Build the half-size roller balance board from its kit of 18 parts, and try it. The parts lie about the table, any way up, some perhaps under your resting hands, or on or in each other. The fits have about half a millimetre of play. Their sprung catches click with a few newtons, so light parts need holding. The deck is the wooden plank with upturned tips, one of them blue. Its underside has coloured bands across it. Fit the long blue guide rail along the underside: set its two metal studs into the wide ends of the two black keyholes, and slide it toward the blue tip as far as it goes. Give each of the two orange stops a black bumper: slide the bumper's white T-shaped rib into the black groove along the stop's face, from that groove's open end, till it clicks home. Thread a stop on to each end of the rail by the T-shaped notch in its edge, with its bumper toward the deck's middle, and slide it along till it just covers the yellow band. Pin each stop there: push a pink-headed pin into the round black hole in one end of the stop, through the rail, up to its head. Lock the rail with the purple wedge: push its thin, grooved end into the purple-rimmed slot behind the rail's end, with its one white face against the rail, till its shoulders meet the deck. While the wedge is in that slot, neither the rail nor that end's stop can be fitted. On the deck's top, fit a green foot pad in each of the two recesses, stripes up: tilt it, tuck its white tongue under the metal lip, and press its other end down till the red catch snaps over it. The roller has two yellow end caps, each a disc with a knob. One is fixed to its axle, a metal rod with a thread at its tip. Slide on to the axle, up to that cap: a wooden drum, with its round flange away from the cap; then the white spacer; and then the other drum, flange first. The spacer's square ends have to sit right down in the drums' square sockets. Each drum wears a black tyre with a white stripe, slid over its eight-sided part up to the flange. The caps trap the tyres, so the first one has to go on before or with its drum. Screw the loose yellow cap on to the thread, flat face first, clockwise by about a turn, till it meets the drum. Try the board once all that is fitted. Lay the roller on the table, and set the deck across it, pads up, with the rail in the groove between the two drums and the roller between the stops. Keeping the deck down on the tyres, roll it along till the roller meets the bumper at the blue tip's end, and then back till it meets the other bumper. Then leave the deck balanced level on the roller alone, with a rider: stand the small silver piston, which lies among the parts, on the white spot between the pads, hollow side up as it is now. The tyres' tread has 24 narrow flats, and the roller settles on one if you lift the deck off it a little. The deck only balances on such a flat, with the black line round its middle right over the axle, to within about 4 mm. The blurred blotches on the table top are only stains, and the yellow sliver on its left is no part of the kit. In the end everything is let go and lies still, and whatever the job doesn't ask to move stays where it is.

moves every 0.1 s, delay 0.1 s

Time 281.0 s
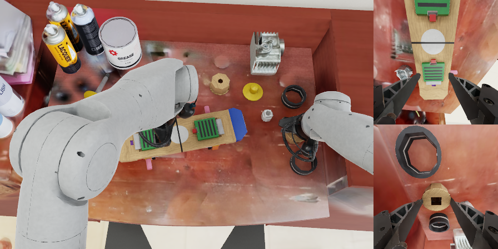C567 R584732344505597526401500516064e599618268 L482719337478597495519499402070e465605288

R500486500
R500493500
hold
hold
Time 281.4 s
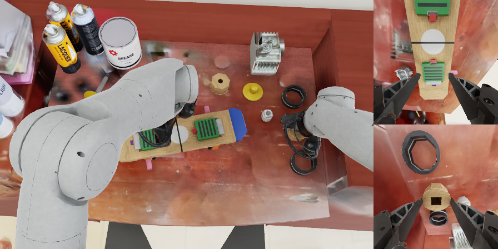C567 R584727344505596526401500516064e599616266 L482719337478597495519499402070e465605288

hold
R500498500500503501490e502500498
R498493499502510502490e506501494
R496488497503518503490e510502489
R494485490501522505490e513504486
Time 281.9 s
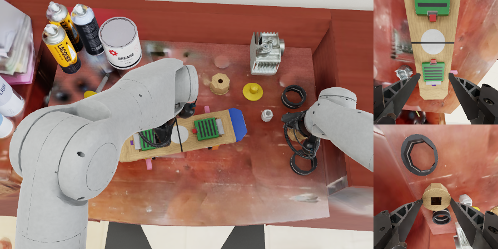C567 R584725343507596527405498531064e602616264 L482719337478597495519499402070e465605288

R494485483499523505490e514504485
R493487480497520504490e511504487
R493491485497512503490e507503492
R496495495499504501490e503501497
